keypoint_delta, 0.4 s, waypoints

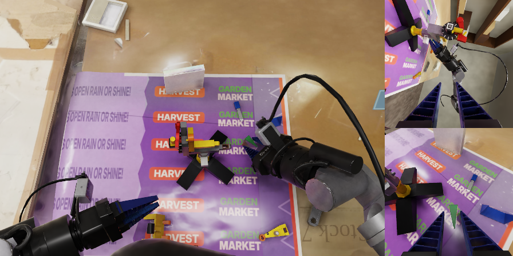R 157 814 254, -51 67 54, 73 0 68, 33. L -79 653 79, 87 16 46, 3 -96 27, 32. Camera 862, 0 94 34, 100 0 0

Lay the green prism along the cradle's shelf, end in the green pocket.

R501500502524501522475501477 L500500501500496501499505498
